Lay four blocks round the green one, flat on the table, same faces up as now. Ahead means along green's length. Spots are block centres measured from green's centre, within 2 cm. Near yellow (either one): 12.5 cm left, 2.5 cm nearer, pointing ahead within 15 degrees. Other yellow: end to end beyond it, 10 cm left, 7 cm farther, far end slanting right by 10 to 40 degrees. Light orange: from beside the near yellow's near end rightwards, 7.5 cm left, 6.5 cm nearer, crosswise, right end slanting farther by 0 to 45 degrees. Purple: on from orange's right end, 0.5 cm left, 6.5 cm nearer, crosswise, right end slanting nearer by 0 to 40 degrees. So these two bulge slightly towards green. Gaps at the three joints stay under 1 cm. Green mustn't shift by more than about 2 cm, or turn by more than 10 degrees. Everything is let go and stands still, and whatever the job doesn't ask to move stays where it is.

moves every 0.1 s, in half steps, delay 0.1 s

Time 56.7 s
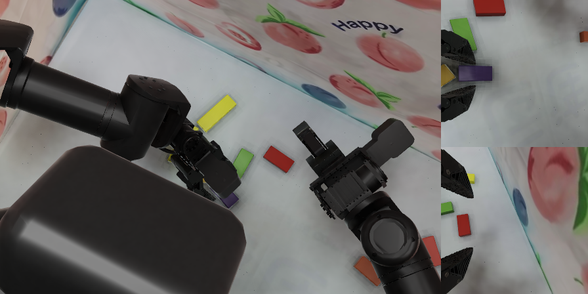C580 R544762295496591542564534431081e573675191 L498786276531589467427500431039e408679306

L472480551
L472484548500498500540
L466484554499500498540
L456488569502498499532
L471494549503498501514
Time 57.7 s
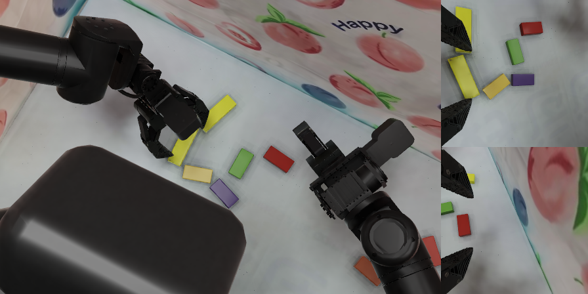C580 R544762295496591542564534431081e573675191 L481780300531589468427500431079e394668311

L462492550
L453492571
L471492549
L471476549
L463458556
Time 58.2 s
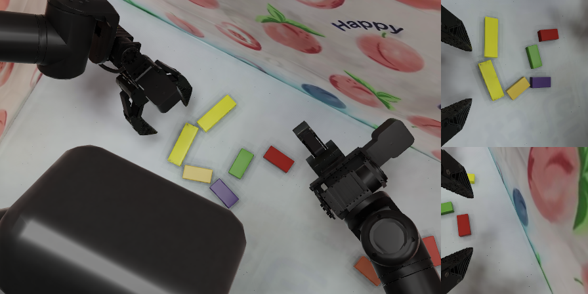C580 R544762295496591542564534431081e573675191 L473778311531589467427500431079e390664312

L463458565
L472464551
L487480526
L496492514
L501496502
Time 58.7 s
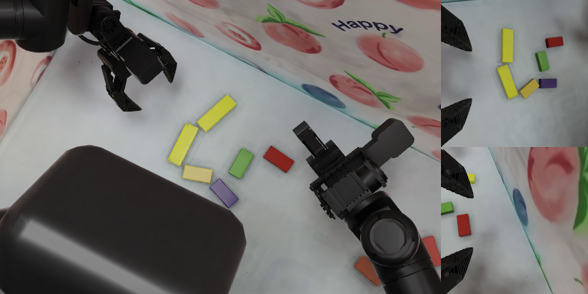C580 R544762295496591542564534431081e573675191 L466771321531589468428500431079e385659313

hold
hold
hold
hold
hold
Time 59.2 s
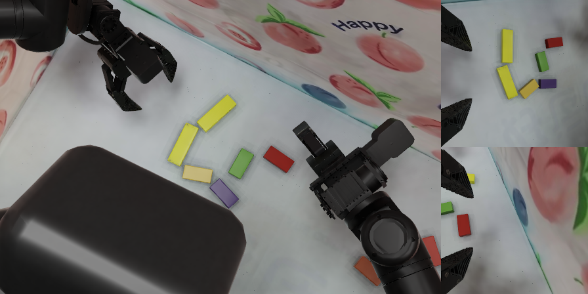C580 R544762295496591542564534431081e573675191 L466770321531589468428500431079e385659313

hold
hold
hold
hold
hold
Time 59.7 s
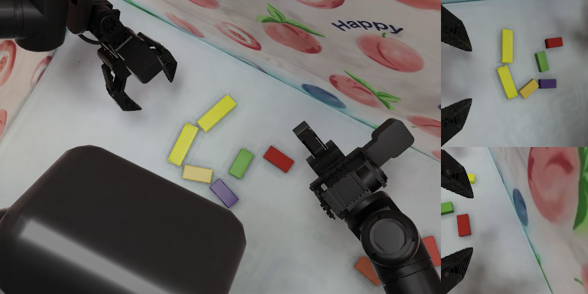C580 R544762295496591542564534431081e573675191 L466770321531589468428500431079e385659313

hold
hold
hold
hold
hold
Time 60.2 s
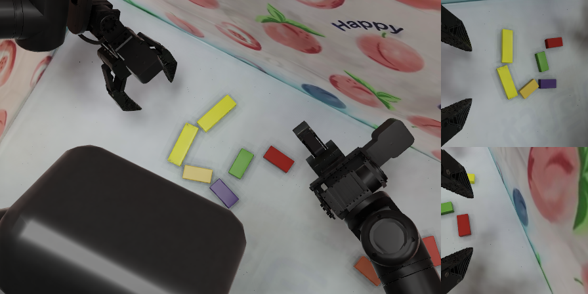C580 R544762295496591542564534431081e573675191 L466770321531589468428500431079e385659313

done
